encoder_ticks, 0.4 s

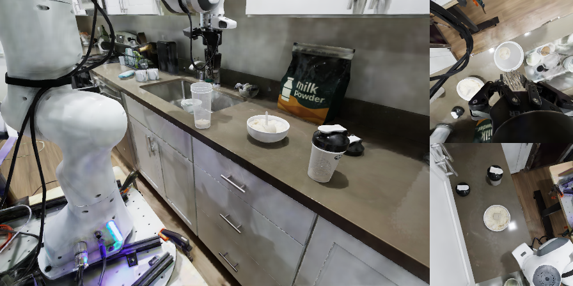R joints 32 4 -12 -108 1 114 42, 550 209 224, 1 1 -100, 36 93 2, 51. Camera -23 -494 432, 55 66 -51, 77 -64 0
2416,2099,1910,821,2064,3342,2522,51

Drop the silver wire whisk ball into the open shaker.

2430,2048,1923,748,2041,3352,2621,11
